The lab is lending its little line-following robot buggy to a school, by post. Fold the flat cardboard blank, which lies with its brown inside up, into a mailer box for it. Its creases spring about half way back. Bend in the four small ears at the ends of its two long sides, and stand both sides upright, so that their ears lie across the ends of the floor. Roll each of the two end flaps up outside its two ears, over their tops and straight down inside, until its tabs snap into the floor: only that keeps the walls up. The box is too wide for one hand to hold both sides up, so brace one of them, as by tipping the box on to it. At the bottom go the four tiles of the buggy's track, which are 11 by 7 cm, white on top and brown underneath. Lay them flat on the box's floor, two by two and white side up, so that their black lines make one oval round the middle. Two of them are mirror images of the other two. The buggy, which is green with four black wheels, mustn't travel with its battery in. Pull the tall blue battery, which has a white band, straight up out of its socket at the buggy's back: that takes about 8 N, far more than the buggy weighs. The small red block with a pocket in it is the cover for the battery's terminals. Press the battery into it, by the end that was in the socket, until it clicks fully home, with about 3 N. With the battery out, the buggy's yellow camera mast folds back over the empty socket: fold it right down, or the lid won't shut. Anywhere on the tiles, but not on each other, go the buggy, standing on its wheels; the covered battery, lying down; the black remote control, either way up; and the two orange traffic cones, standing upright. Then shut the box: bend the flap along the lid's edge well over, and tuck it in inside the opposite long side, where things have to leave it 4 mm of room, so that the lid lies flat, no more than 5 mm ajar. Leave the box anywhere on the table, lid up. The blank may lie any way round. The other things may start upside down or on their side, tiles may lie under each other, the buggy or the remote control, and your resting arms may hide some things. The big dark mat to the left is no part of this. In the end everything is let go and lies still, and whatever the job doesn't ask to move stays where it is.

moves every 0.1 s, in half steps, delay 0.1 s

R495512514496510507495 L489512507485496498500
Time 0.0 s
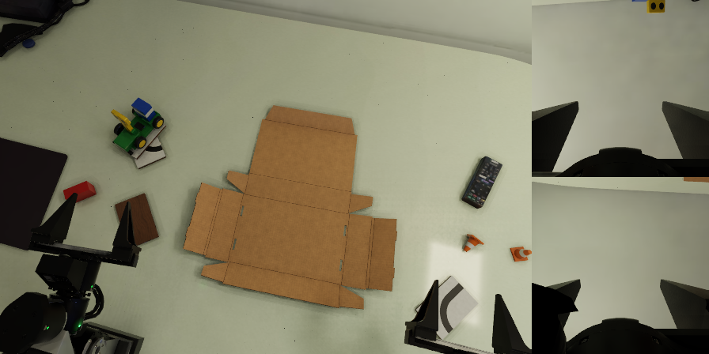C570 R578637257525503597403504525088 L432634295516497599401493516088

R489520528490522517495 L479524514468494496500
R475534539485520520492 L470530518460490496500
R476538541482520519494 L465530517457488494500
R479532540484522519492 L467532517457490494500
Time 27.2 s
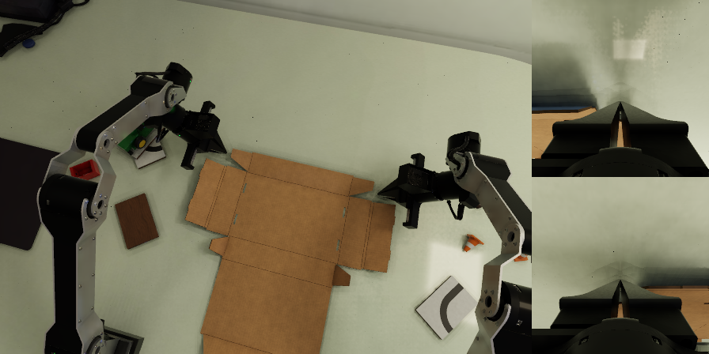C570 R566689312445582516473500404000 L477686339557581487526497597000

R455490524 L555506480
R453484516 L550494477
R454474512 L545480476
R455464509 L542470477
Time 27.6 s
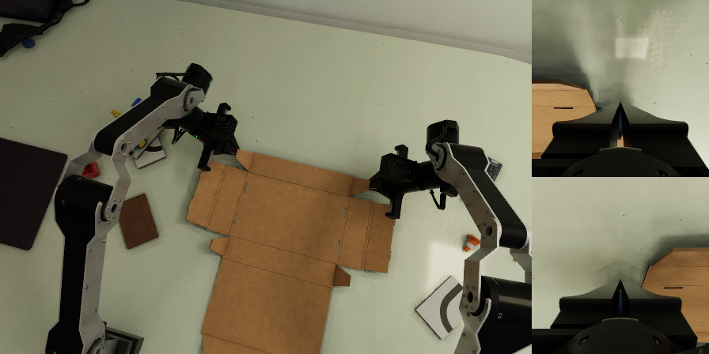C570 R557687316445582514473498404000 L486686336557581485526500597000

R498456500 L502458493
R537454491 L461456508
R528436495 L474440505
R495416505 L506420499
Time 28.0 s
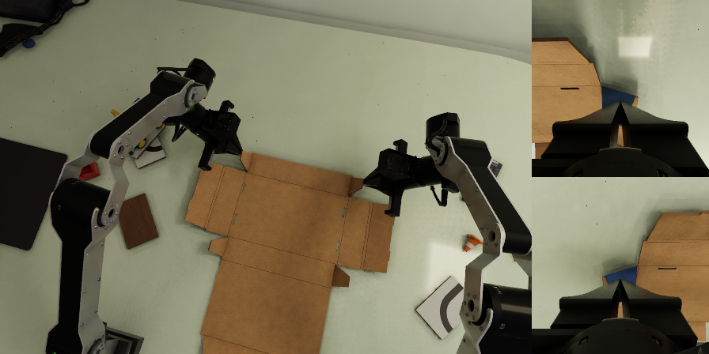C570 R557680315445583514473499404000 L485679334556581484527500596000

R458438488504498501517 L555442488509500494517
R446472468504498499517 L579474486515502488517
R463500460498500500513 L561500482510502489513
R461512454496500499519 L557516479502502491516
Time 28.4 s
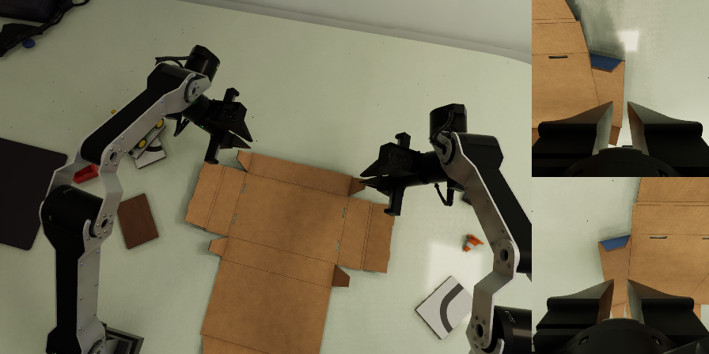C570 R550669313445582516473502404015 L494670335560580491526492596016

R455510454498500499518 L564518486501502489514
R461504462500500500511 L551514489501502489508
R457514468500500500518 L552528487484504496500
R453528469498500499517 L553544489469504500500
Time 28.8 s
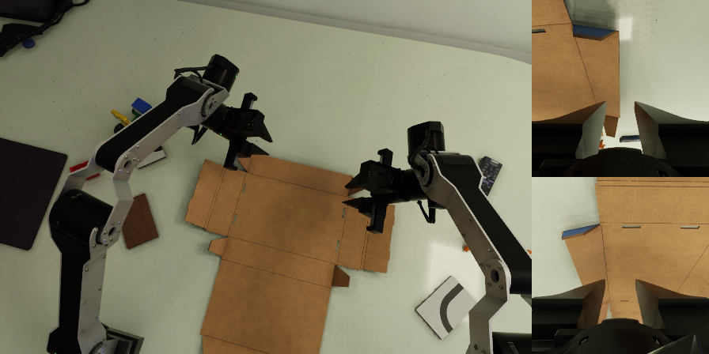C570 R542671305446583516473501404036 L504670333565576492526488596029

R460524473498498499510 L542544495474502503500
R460528479498498500516 L542550495476504502500
R464532487500502500515 L542546493473504501500
R461534483500500500509 L543546497475504500500
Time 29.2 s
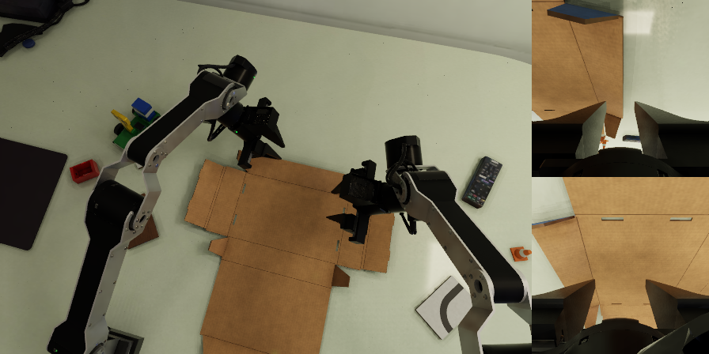C570 R534676301446583515473500404059 L511675333565573479528503596029

R476522488 L528540495482502503500
R483518492500500500516 L513528495490500501500
R484516496500502500516 L505516495
R482518492500500500509 L503510495
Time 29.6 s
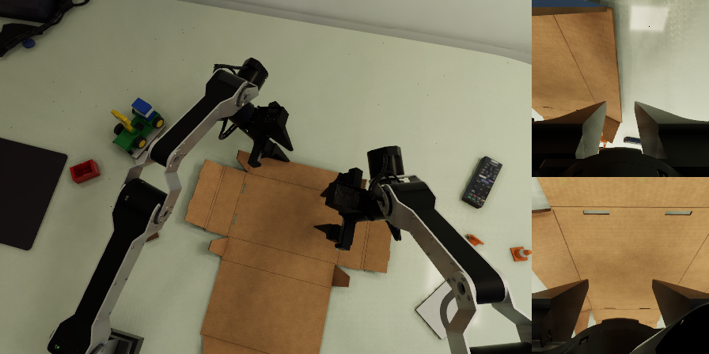C570 R529680299446583515473500404074 L515680333564571473529510595029

R484516494 L503510495
R486514495 L502512493
R488514495 L500512494
R488514495 L501508496
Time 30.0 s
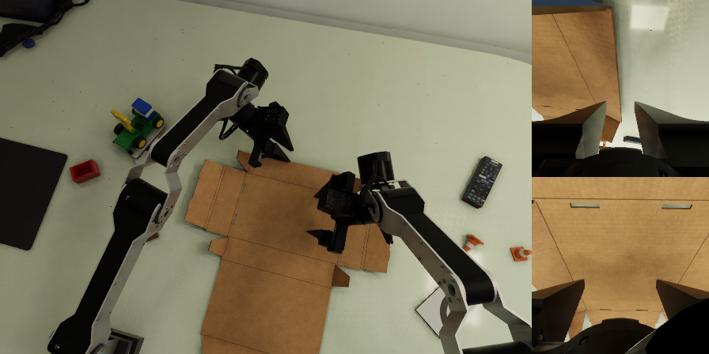C570 R526682298446583516473501404079 L515680333565571472529511595029

R490514494 L501504498
R491512496
R496508499
R498506500
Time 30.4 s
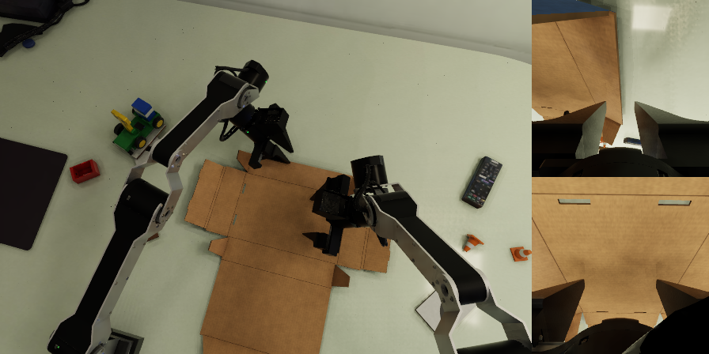C570 R524684297446583516474501404079 L515681332565571472529512595029

hold
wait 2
R500520500 L499512494497500505500
R498538499 L495526489494500508500
R501544489493500498500 L494538483488500511500
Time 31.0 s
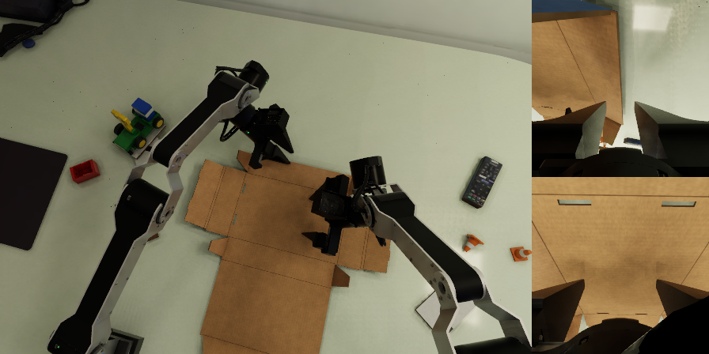C570 R523686298446582516473502404079 L515682332564571471528513595029

R504538483491500496500 L492544484487500514500
R508528482491502496500 L494530491492500508500
R511534477490502494500 L498514499
R511534477490500494500 L496502491495500505500
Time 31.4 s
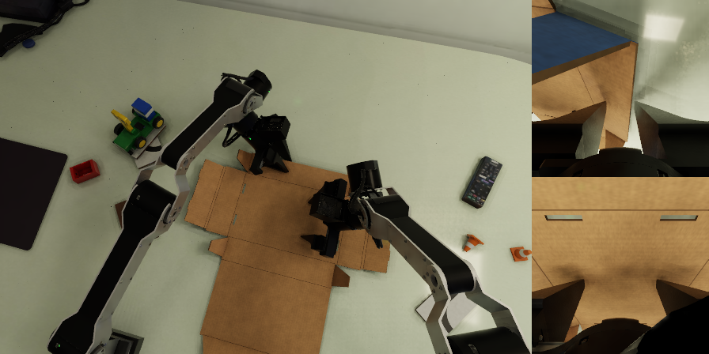C570 R523689297446583515473500404079 L514688329560572466527522594029

R509532479490500494500 L493500479492500508500
R509532479490500494500 L492488477502500510500
R509532479490500494500 L492474475513500511500
R509532479490500494500 L492464467524500504500
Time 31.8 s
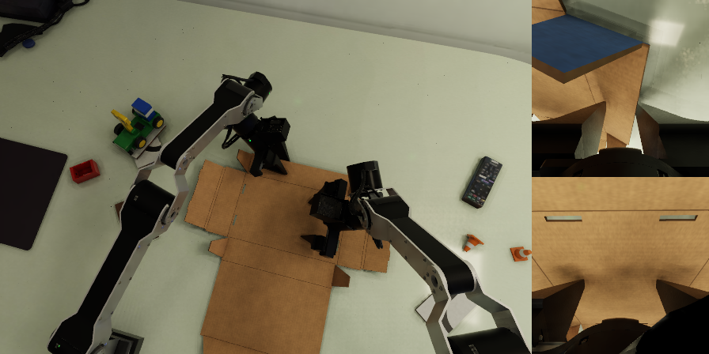C570 R523689297446583515473500404079 L513688328557575467525522594030

R509532479490500494500 L494458460530502496500
R509532479490500494500 L490464451533502493500
R509532479490500494500 L488470443535502493500
R509532479490500494500 L487484439535502493500
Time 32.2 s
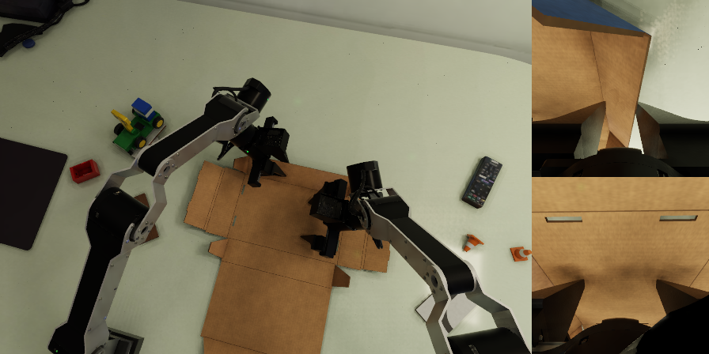C570 R523689297446583515473500404079 L512683325559579485525500597031

R509532479490500494500 L484494436534502495500
R509532479490500494500 L484516453511502503500
R509532479490502494500 L487536472490502509500
R509532479490500494500 L488546495482500511500
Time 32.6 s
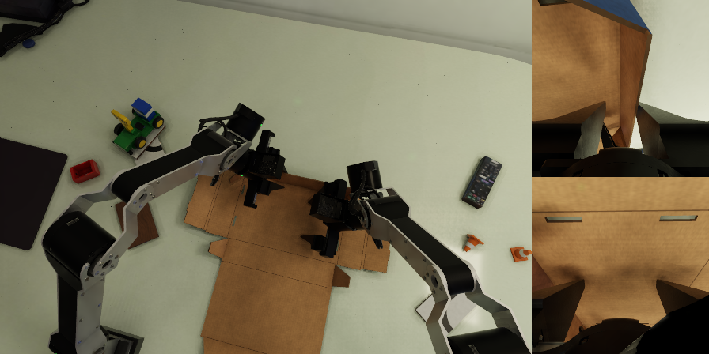C570 R523689297446583515473500404079 L511682318561579499525482595031

R509532479490500494500 L490548502482500511500
R509532479490500494500 L497528511478500510480
R509532479490500494500 L501508520475500506480
R509532479490500494500 L500502515485500504477
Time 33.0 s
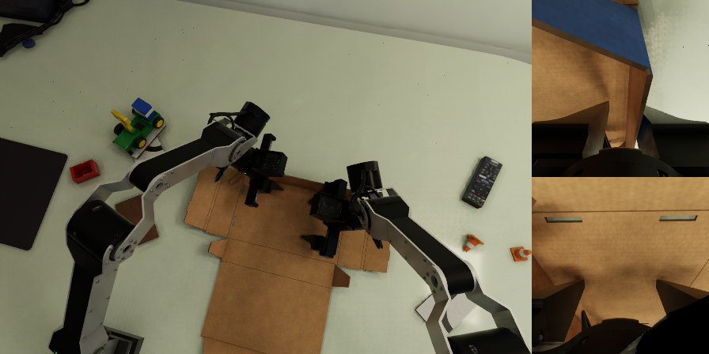C570 R523689297446583515473500404079 L511687318557581488526497597018

R509532479490500494500 L500504506494500501487
R509532479490502494500 L496504499
R511532479490502494500 L496504499
R511532479490500494500 L496504499
